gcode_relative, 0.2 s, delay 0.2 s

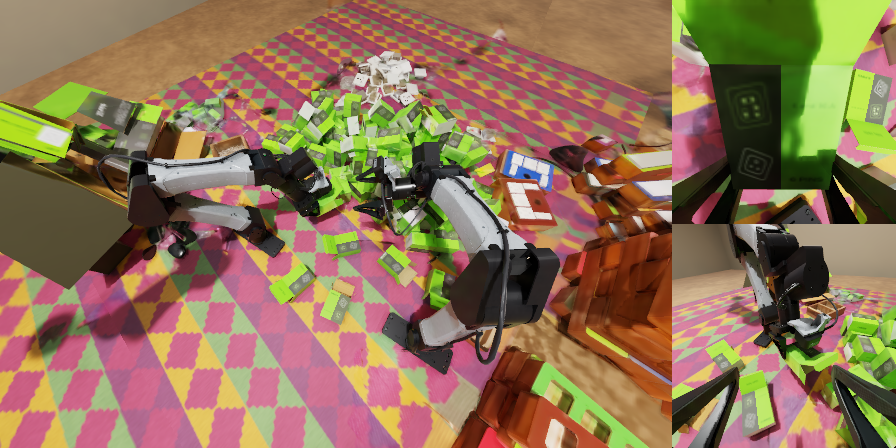R 221 37 244, -44 85 -29, 89 46 -1, 98. L 179 180 107, 28 -29 -92, -54 -83 10, 68. Camera -87 -83 711, 37 24 -90, 54 -84 0

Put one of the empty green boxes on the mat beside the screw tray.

T1 G91 G1 X0.1 Y0.1 Z0.9 A0.2 B-0.1 C0.2 S98.2
T2 G91 G1 X-3.6 Y-10.6 Z29.2 A-5.9 B-10.6 C-8.0 S66.6
